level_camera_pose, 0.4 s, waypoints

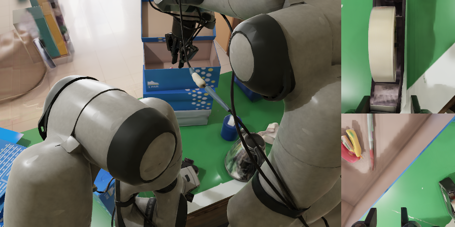R 26 614 736, -12 99 -12, 69 0 -72, 30. L 19 930 375, 11 95 28, 92 1 -38, 49. Camera 1003, 0 78 63, 100 0 0
R507653434488599488569500428030 L505733344511595528592501462049

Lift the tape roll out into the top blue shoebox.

R509665416489598486574499433037 L505734344512595529593500463000
